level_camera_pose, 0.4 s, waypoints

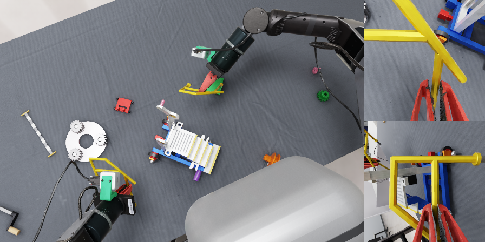R 64 757 280, -56 59 -57, 32 80 51, 7. L -151 775 -5, 25 82 51, 97 -25 -7, 7. Camera 923, 0 97 23, 100 0 0
R516689320444559443532580551007 L462694249525582551597475493007

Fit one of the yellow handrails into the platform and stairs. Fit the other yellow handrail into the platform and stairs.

R514675300441518421509598516000 L485687254541556572591482462000
